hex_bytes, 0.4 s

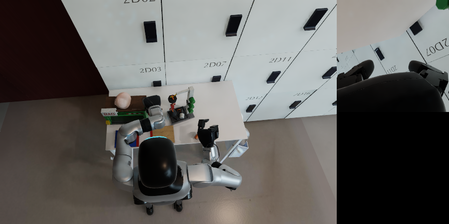R 197 956 415, 47 39 79, -61 -50 61, 57, tips -18 50 129, -19 117 126, -50 44 58. L -76 938 497, 12 99 2, -5 -1 100, 30, tips 10 64 123, 11 102 130, 46 41 54. Camera 1085, -2 89 46, 100 2 0

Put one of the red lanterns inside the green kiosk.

8008008008008008005768008008008008008008008008007CC8027E2801810802FFF800800800800800800800800800
